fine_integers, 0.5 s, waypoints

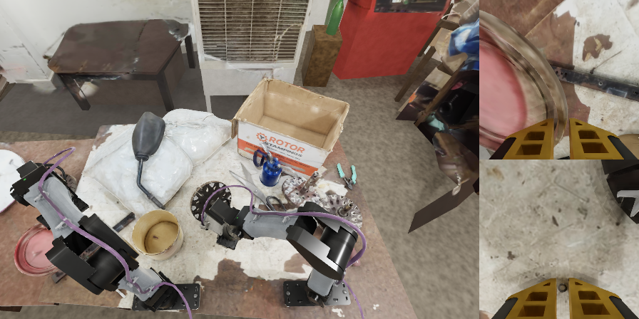R 184 56 13, 11 29 -95, 93 -37 0, 5. L 176 501 176, -12 27 -96, 81 -52 -25, 8. Camera -83 20 899, 56 -2 -83, -2 -100 1
18430,5634,1297,-24315,-16485,-3823,509,17553,50072,17589,-25100,-13345,-302,799

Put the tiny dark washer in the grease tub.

18423,7537,14119,-23852,-16342,-4524,0,17553,50072,17589,-25100,-13346,-297,0
